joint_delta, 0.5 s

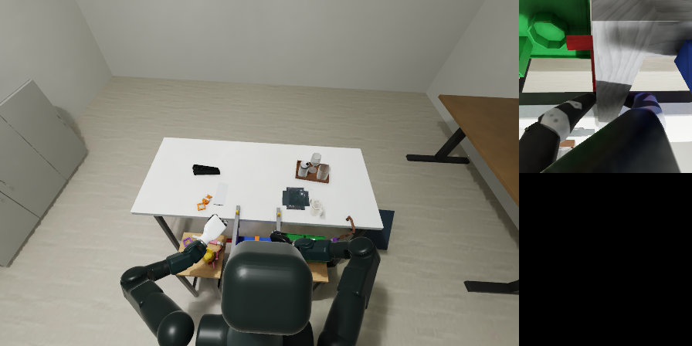R joints -74 -43 108 -6 -79 11 0, 440 -76 6, 61 7 -79, -8 100 3, 20, tips 7 77 187, 23 119 186, 7 87 132, -14 98 127, -34 112 121. L joints -36 51 -63 -11 80 25 -5, 481 223 26, 60 -9 -80, 64 -55 54, 40, tips 10 97 186, 0 141 196, 15 94 146, 37 102 140, 57 114 132. Camera -41 1 1134, 62 4 -78, 10 -99 2

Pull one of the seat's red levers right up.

R502501498498493509509480i500500500 L672352675525545512460506t500501500
